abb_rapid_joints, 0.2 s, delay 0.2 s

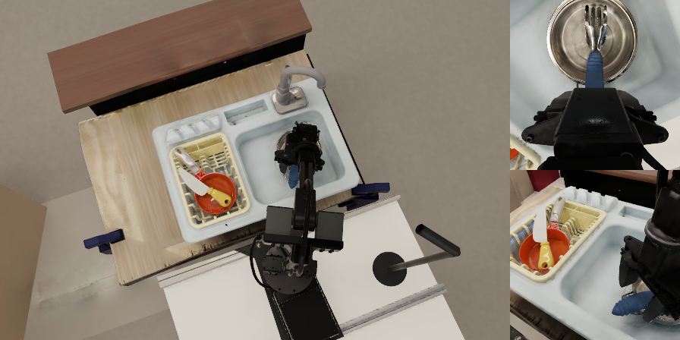R joints -29 -2 43 4 55 4, 184 -102 66, -10 7 -99, -58 -82 0, 45. Camera -36 81 1001, 26 -10 -96, -38 -92 0
MoveAbsJ [-28.6,-2.0,43.1,3.7,55.2,3.8], vmax, fine, tool0;
g_MoveTo 45.0;

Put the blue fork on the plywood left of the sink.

MoveAbsJ [-28.6,0.0,44.4,3.9,52.2,3.5], vmax, fine, tool0;
g_MoveTo 44.4;
